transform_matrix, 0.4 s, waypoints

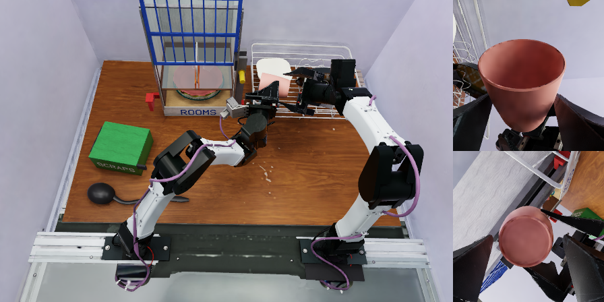R 463 -148 222, 57 57 -59, -77 14 -62, 85. L 461 -107 216, 98 -10 15, -14 8 99, 71. Camera -168 68 934, 49 -3 -87, 1 -100 5
right matrix: 0.270 -0.773 0.574 0.463 -0.812 0.138 0.567 -0.148 -0.517 -0.620 -0.590 0.222; gripper: 0.085
left matrix: 0.113 -0.140 0.984 0.461 0.991 0.084 -0.102 -0.107 -0.068 0.987 0.148 0.216; gripper: 0.071

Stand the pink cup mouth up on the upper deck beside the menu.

right matrix: 0.442 -0.690 0.573 0.438 -0.863 -0.153 0.482 -0.178 -0.245 -0.707 -0.663 0.233; gripper: 0.086
left matrix: 0.075 -0.151 0.986 0.452 0.997 -0.016 -0.079 -0.099 0.027 0.988 0.149 0.217; gripper: 0.031
